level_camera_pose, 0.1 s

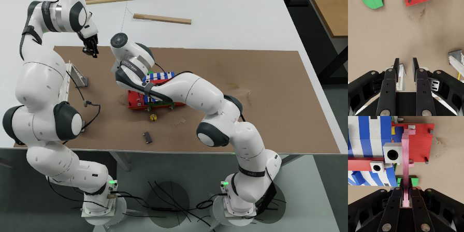R -188 898 700, 2 97 26, -99 5 -11, 9. L -377 785 750, 0 100 0, -13 0 -99, 25. Camera 1126, 2 89 46, 100 -2 0
R453725425502597526401505489009 L406696438500600500487500401025

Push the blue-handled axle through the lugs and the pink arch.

R453725425502596526401505489000 L406696438500600500487500401024
